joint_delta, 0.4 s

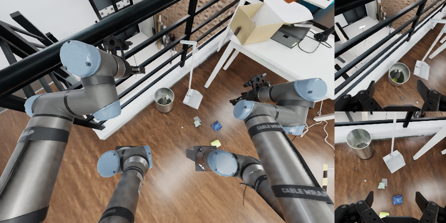R joints -102 -68 -135 -47 100 -41, 363 -444 758, 37 10 -92, 49 -86 10, 88. L joints -82 -63 -125 -47 80 7, 449 165 899, 59 -8 -80, -6 -100 6, 88. Camera 78 -7 1322, 33 0 -94, -1 -100 0

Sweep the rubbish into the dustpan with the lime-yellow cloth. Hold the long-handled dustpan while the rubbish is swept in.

R471457478546512425500 L451465489565523460500
